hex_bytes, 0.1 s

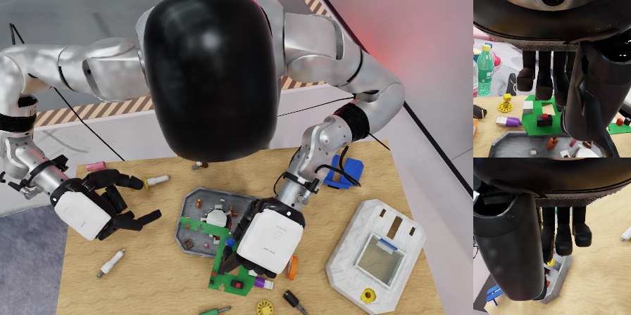R -192 600 165, 69 57 45, 54 1 -84, 63, tips 7 73 202, -10 190 198, -14 78 131, -32 80 122, -51 87 115. L -7 596 68, -64 73 22, 46 14 88, 14, tips -58 -101 196, -69 -159 185, -50 -79 119, -66 -79 108, -83 -84 96. Camera 895, 0 92 40, 100 0 0

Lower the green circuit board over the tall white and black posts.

80681581880080080058C8008008008008008008008008008008008008008008007FC8847E981B7EA81CFFF800800800800800800800800800800800800800800800
